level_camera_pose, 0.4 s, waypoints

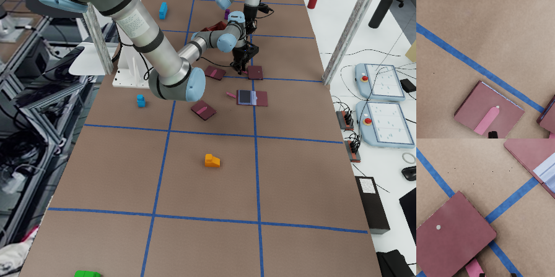R 192 969 1152, 19 98 0, -69 13 -71, 31. L 220 897 1344, -8 96 -25, 49 -18 -85, 0. Camera 1001, 1 81 59, 100 -1 0
R548742538519598500431513429031 L555724586492596475549482415000

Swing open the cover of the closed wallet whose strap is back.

R551742537536593499416532456031 L550724589493597478550485415000
